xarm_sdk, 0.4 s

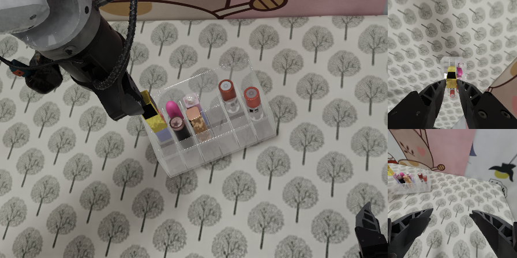R 363 -304 132, 79 20 -58, 27 -96 2, 79. L 473 21 171, 6 -13 -99, 89 45 0, 20. Camera 170 -217 713, 42 26 -87, 14 -97 -21
right.set_servo_cartesian([363.2, -304.2, 132.1, 177.7, -54.3, 17.3])
right.set_gripper_position(850)
left.set_servo_cartesian([473.3, 21.1, 170.6, -179.8, 8.2, 116.8])
left.set_gripper_position(216)

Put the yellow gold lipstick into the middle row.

left.set_servo_cartesian([474.0, 22.4, 151.9, -179.8, 8.2, 116.8])
left.set_gripper_position(0)
